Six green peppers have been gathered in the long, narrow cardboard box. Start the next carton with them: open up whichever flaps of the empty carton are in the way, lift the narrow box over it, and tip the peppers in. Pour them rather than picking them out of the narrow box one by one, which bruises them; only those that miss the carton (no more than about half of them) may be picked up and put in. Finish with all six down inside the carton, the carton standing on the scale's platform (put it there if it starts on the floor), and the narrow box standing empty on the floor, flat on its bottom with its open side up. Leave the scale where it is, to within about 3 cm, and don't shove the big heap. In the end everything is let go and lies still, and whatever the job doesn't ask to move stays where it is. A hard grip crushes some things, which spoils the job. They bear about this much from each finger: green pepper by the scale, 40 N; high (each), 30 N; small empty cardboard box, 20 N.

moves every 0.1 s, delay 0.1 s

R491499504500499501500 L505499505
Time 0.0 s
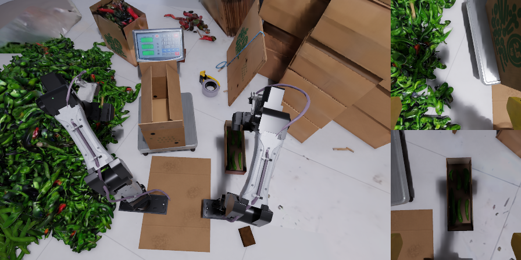C563 R554670345503588547600500493094 L409671357502588547600502493094

R482498508 L510497511499499499500
R470497514501498502500 L515496516499498498500
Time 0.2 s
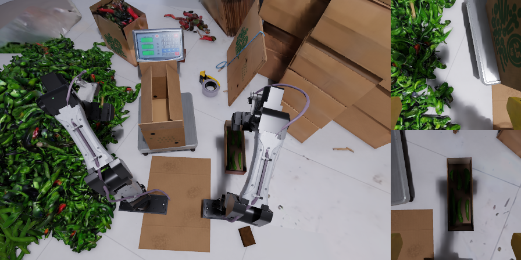C563 R553670345502588547600500495094 L410671358502589546600502493094

R465495518502499503500 L517493519500497497500
R467492518503501503500 L516491517500496498500
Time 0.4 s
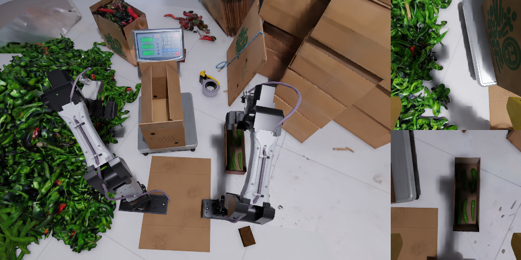C563 R547671347499589546600501499094 L413671360503589545600500492094

R467488519504502503500 L517490518501495498500
R466486519504503503500 L519490520501494498500
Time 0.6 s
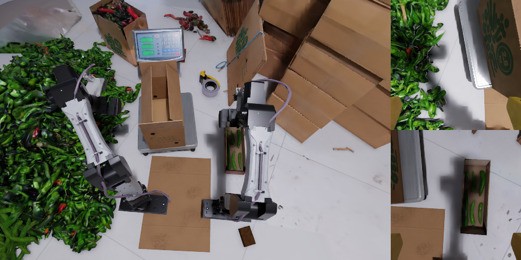C563 R541671350497589545600503502094 L416670363504589545600499493094

R465486520505503503500 L519490521501494497500
R465487520505503504500 L520490521501494497500
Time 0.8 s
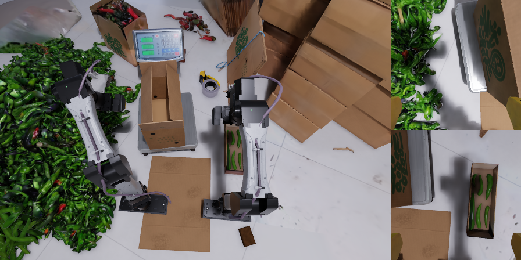C563 R534669352495589546600504504094 L420669366504589545600498494094

R464486519505503504500 L521491521501494497500
R464485518505503504500 L522491520501494498500
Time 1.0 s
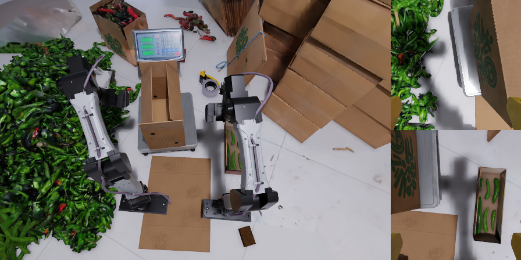C563 R528669355493588547600505505094 L424669370505589545600497495094

R463485518505503504500 L522492520501494498500
R462485517505503504500 L522493520501493498500
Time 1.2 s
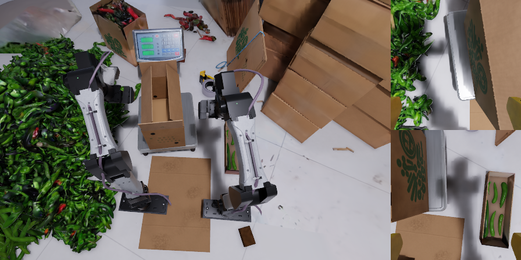C563 R522667357491587548600506507094 L428668373506589545600495497094

R463486517505503504500 L521493520502493497500
R462489517505503504500 L520495521502493497500
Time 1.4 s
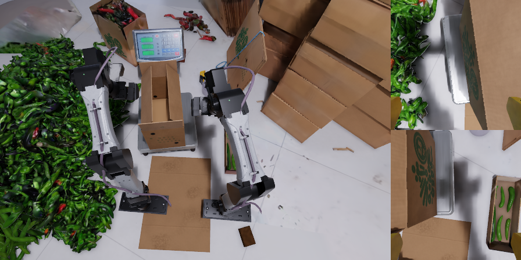C563 R515666360489587549599508508094 L432667376506589545600494498094

R462491518504503504500 L520497522502493498500
R462492519504503504500 L520498523502494498500
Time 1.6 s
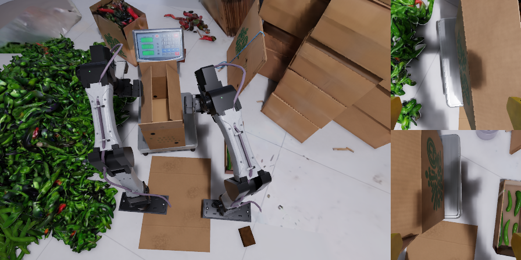C563 R510665361488586549599508509094 L435667378506589545600493500094

R463497520504503503500 L518500525503494499500
R463500520504503502500 L516501526504493499500
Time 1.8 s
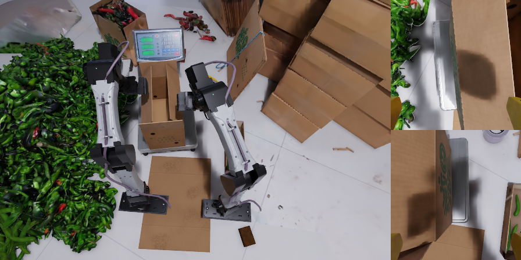C563 R502665365486586550599510511094 L440668382507589545600491502094

R466501519504503502500 L515502523503493499500
R477499515504503502500 L510500516502494499500
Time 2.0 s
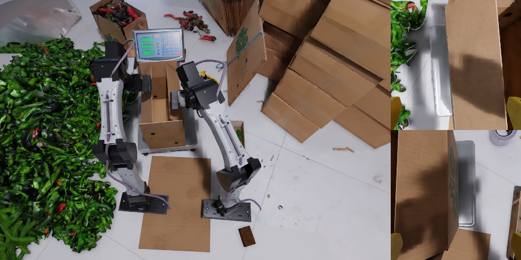C563 R496667367486585550599510511094 L444670386507589546599491504094

R482500514504503502500 L507500515503495500500
R484500514504503502500 L505499515504495500500
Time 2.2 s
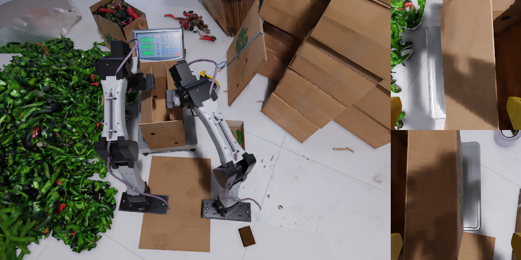C563 R492668369485585550599510511094 L446671388506589545599490506094

R483501513504502501500 L506500514503496500500
R485503512503502501500 L505504512501497500500
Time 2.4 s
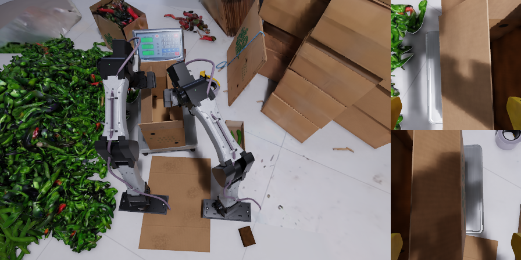C563 R490669371485585551599510511094 L447671390506588548599489508094

R488501511503502501500 L504505512
R490499509503502501500 L504502510
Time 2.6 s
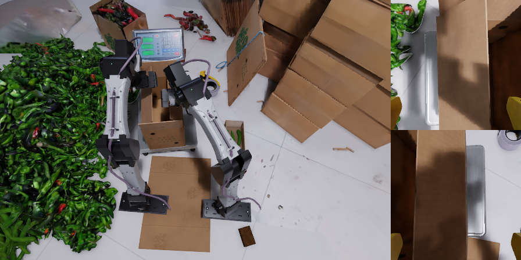C563 R488670372485585551599510512094 L447672391505588547599489509094

R490499509503502501500 L503501509501498500500
R489498509503502501500 L503501509
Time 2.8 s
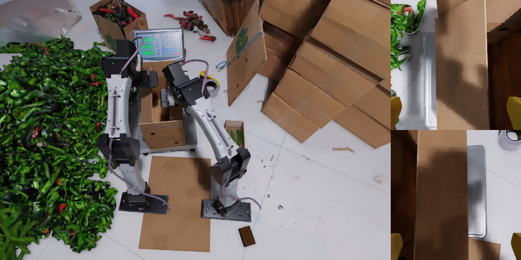C563 R487671373486585551599510512094 L448672392505588547599489509094

R489498509503502502500 L503501510
R490498509503502502500 L504499509502498501500
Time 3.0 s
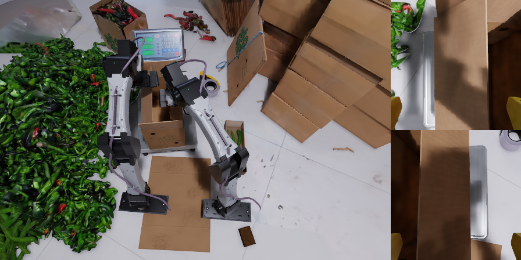C563 R486672373486585551599509512094 L448674393505588546599489510094

R493497507503502502500 L503495507503498501500
R495496506503502501500 L502494506503498501500
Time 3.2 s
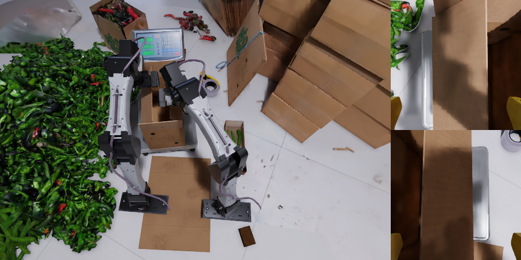C563 R485672374485584552599510512094 L449675394505589546599489511094

R496496505503502501500 L500494505503499501500
R496496505502502501500 L500494505503499501500
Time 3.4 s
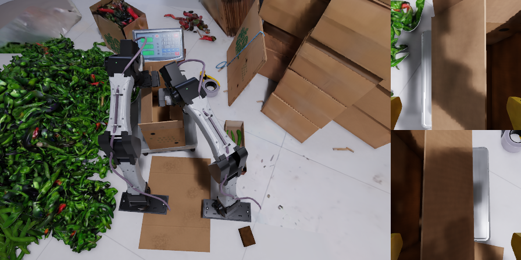C563 R485672374485584552599510512094 L449675394505589546599489511094

R496496505 L500494505503499501500
R496496505502502501500 L500494505503499501500
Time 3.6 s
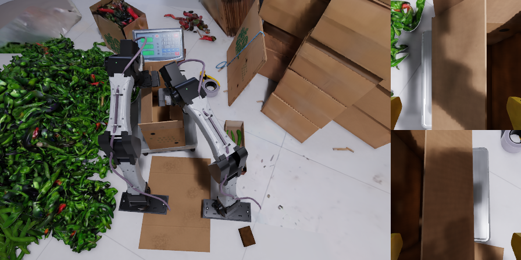C563 R484672375485584552599510512094 L449674394504589546599489511094

R497497503 L501495504
R498497502 L501497503
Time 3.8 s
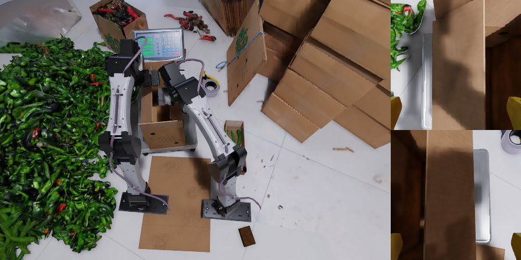C563 R484672375486584553599510511094 L449674395504588547599489512094

R499498502
hold
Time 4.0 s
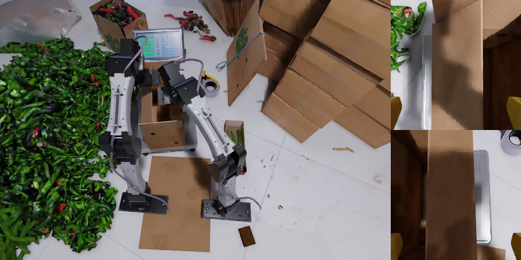C563 R484672375486583553599510511094 L449673395504588548599489512094

hold
hold
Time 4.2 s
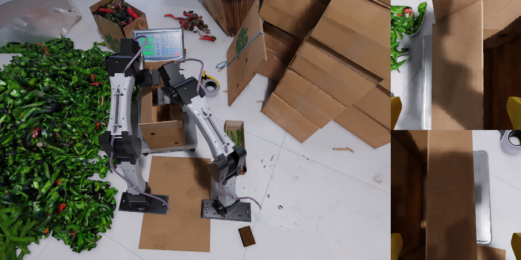C563 R484672376486583554599510510094 L449673395503588548599490512094

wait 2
R500510500499499500500 L499511500499501500500
R500520500498499500500 L499522500498501499500
R503534497495499498500 L498535495494501499500
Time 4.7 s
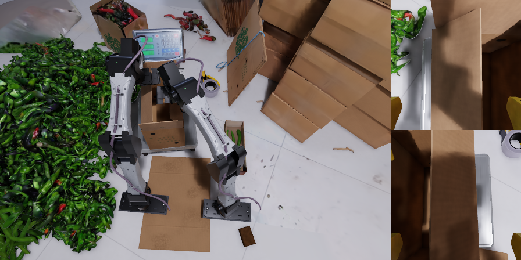C563 R482672377485582555599511511094 L449675397503587549599489512094

R506537493494499498500 L498535490494501499500
R511521492496499500500 L493516488497501499500
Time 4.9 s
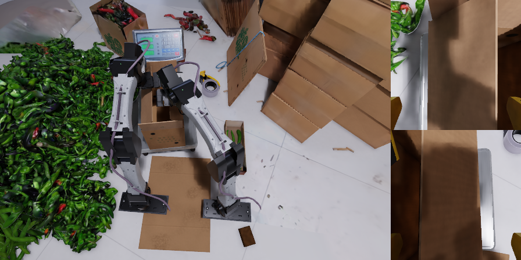C563 R482678378486584553599510510094 L449681398503589546599490512094

R515506491497498501500 L489501486
R521488493500498501500 L483484487502501501500
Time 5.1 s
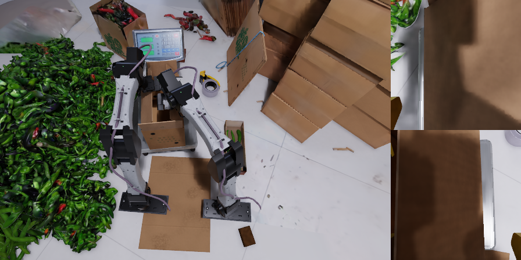C563 R482685378488586550599508510094 L449687398503590543599490513094

R526479495503499501500 L478478486503501502500
R532477496504498499500 L473473486505501503500
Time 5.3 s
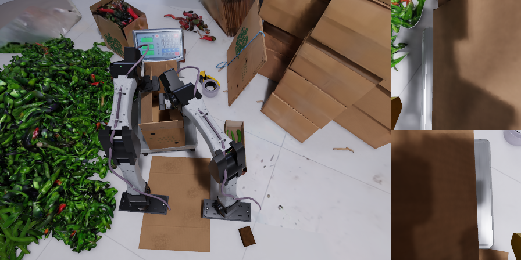C563 R484684378488585550599509509094 L446687397502590543599491513094

R535477495504498498500 L470467488507502504500
R542483496504498496500 L462469486507502505500
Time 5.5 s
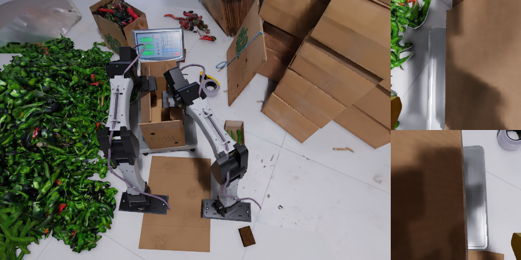C563 R488680379488584553599509509094 L442685396501590543599492514094

R547489497503498494500 L458474485506502506500
R537495496502497495500 L469480487505503505500
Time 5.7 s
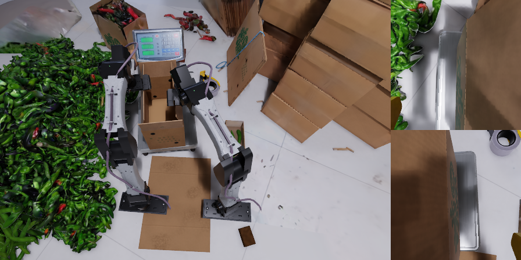C563 R492678379489583555599507509094 L438682396499589545599494514094

R530500496501496495500 L475486488503504505500
R527505495501496494500 L477491489503504505500
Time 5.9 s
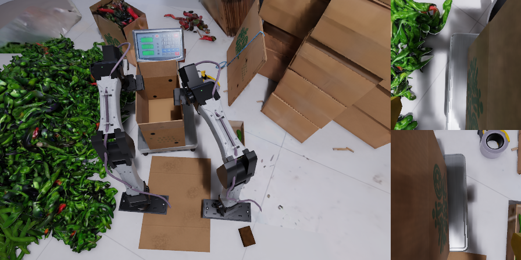C563 R500677380492582557600504508094 L430681395496589546599497515094

R522493489502497496500 L482479485505503504500
R517479483503497497500 L490469479505503503500
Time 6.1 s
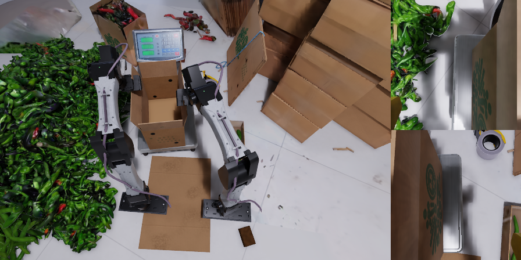C563 R503678380493582557600502509094 L427681395494588547599499514094

R512467478504498499500 L498461475506503502500
R511460478506498500500 L501453477508503502500
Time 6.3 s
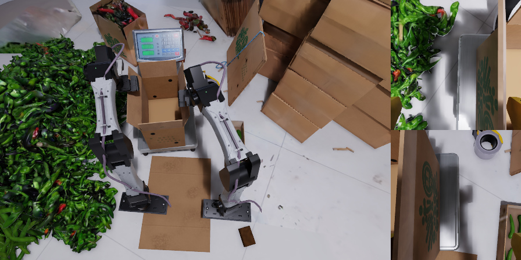C563 R504676378494582557599501510094 L425678393493588547599500514094

R508466485507499500500 L500461482508502501500
R508477489505499500500 L500474487506502501500
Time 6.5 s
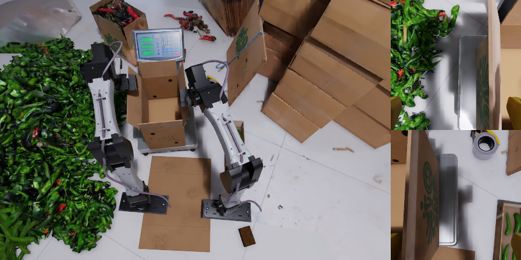C563 R506671376494581559600501510094 L425673391493586550599501513094

R506488492 L500486489503502500500
R504493492 L500491491
